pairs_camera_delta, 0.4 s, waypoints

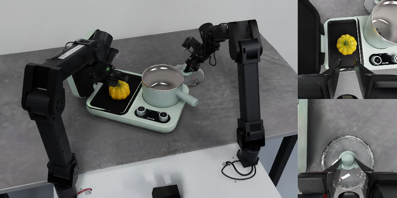R 168 -131 1491, -46 49 74, 43 -61 67, 29. L -138 -57 1240, 18 36 92, 92 27 -29, 32. Camera 963, 0 -73 -68

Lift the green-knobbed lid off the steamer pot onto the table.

R: position x=-3 y=+2 z=+3 rotation rx=+0.2 ry=-1.5 rz=+0.6 grip=+27 | L: position x=+0 y=+0 z=+0 rotation rx=-0.1 ry=+0.0 rz=+0.0 grip=-1
